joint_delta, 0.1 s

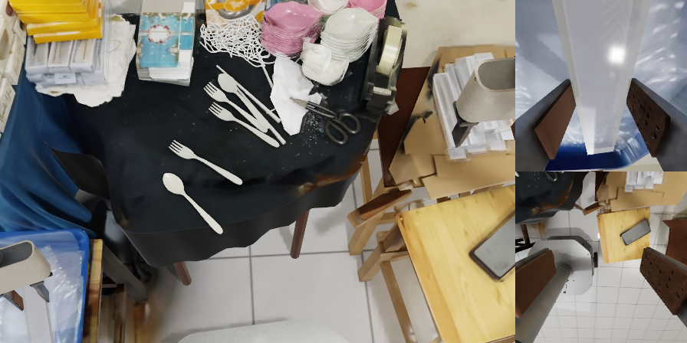R joints 29 39 -101 -67 -108 -126, 430 -378 319, 1 1 -100, -2 -100 -1, 84. L joints 29 35 -76 89 -74 151, 389 451 -148, -24 -11 -96, 18 -98 7, 47. Camera 59 17 1119, 40 -5 -91, -13 -99 0

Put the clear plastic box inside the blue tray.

L503502504500503505497
